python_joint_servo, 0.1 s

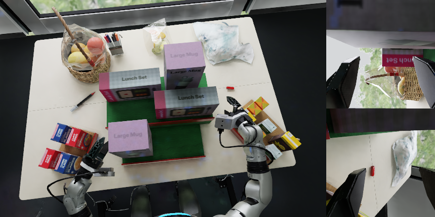R joints -46 -62 15 17 -20 -1 49, 416 -260 167, 80 19 -57, 58 -1 82, 62. L joints -5 42 31 -7 24 -47 -29, 305 206 214, 83 -56 0, -1 -1 -100, 62. Camera 177 5 926, 31 -1 -95, -9 -100 -1
right.servo_j([-0.810, -1.074, 0.261, 0.292, -0.349, -0.013, 0.862])
right.gripper.move(0.062)
left.servo_j([-0.094, 0.739, 0.544, -0.115, 0.422, -0.827, -0.510])
left.gripper.move(0.062)

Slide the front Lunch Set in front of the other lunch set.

right.servo_j([-0.923, -0.981, 0.319, 0.408, -0.353, -0.086, 0.871])
